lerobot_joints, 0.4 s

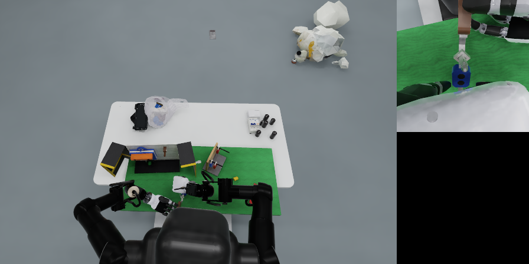R joints 71 -8 -1 91 -123 32 -5, 305 61 107, -17 -6 -98, 17 98 -9, 35, tips -56 111 186, -62 170 204, -63 120 151, -83 124 141, -103 129 132. L joints -46 35 5 -75 -23 -29 37, 221 81 120, -5 -97 24, -1 -24 -97, 29, tips 36 112 188, 38 178 198, 43 126 147, 64 131 139, 85 135 132. Camera 34 -18 1286, 47 1 -88, 4 -100 1
{"right_j1.pos": 70.7, "right_j2.pos": -7.5, "right_j3.pos": -1.1, "right_j4.pos": 91.3, "right_j5.pos": -122.7, "right_j6.pos": 32.4, "right_j7.pos": -5.1, "right_grip.pos": 38, "right_thumb_x.pos": -56.1, "right_thumb_y.pos": 110.7, "right_thumb_z.pos": 186.1, "right_index_x.pos": -62.5, "right_index_y.pos": 169.7, "right_index_z.pos": 203.7, "right_middle_x.pos": -63.1, "right_middle_y.pos": 119.7, "right_middle_z.pos": 150.6, "right_ring_x.pos": -83.2, "right_ring_y.pos": 124.5, "right_ring_z.pos": 140.8, "right_little_x.pos": -103.4, "right_little_y.pos": 129.3, "right_little_z.pos": 131.8, "left_j1.pos": -46.1, "left_j2.pos": 34.7, "left_j3.pos": 4.7, "left_j4.pos": -75.1, "left_j5.pos": -22.7, "left_j6.pos": -29.3, "left_j7.pos": 36.5, "left_grip.pos": 32, "left_thumb_x.pos": 35.7, "left_thumb_y.pos": 112.4, "left_thumb_z.pos": 187.8, "left_index_x.pos": 38.5, "left_index_y.pos": 178.3, "left_index_z.pos": 198.3, "left_middle_x.pos": 43.0, "left_middle_y.pos": 126.4, "left_middle_z.pos": 146.6, "left_ring_x.pos": 64.4, "left_ring_y.pos": 131.3, "left_ring_z.pos": 139.4, "left_little_x.pos": 85.4, "left_little_y.pos": 134.8, "left_little_z.pos": 132.2}

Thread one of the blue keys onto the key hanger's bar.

{"right_j1.pos": 73.1, "right_j2.pos": -11.1, "right_j3.pos": 3.4, "right_j4.pos": 93.0, "right_j5.pos": -118.1, "right_j6.pos": 33.1, "right_j7.pos": -2.2, "right_grip.pos": 46, "right_thumb_x.pos": -56.1, "right_thumb_y.pos": 110.9, "right_thumb_z.pos": 186.0, "right_index_x.pos": -62.5, "right_index_y.pos": 169.0, "right_index_z.pos": 203.7, "right_middle_x.pos": -63.1, "right_middle_y.pos": 119.7, "right_middle_z.pos": 150.6, "right_ring_x.pos": -83.2, "right_ring_y.pos": 124.5, "right_ring_z.pos": 140.8, "right_little_x.pos": -103.4, "right_little_y.pos": 129.3, "right_little_z.pos": 131.8, "left_j1.pos": -46.1, "left_j2.pos": 34.7, "left_j3.pos": 4.7, "left_j4.pos": -75.1, "left_j5.pos": -22.7, "left_j6.pos": -29.3, "left_j7.pos": 36.5, "left_grip.pos": 0, "left_thumb_x.pos": 35.7, "left_thumb_y.pos": 112.2, "left_thumb_z.pos": 187.8, "left_index_x.pos": 38.5, "left_index_y.pos": 178.0, "left_index_z.pos": 198.3, "left_middle_x.pos": 42.9, "left_middle_y.pos": 126.4, "left_middle_z.pos": 146.4, "left_ring_x.pos": 64.4, "left_ring_y.pos": 131.3, "left_ring_z.pos": 139.4, "left_little_x.pos": 85.4, "left_little_y.pos": 134.8, "left_little_z.pos": 132.2}
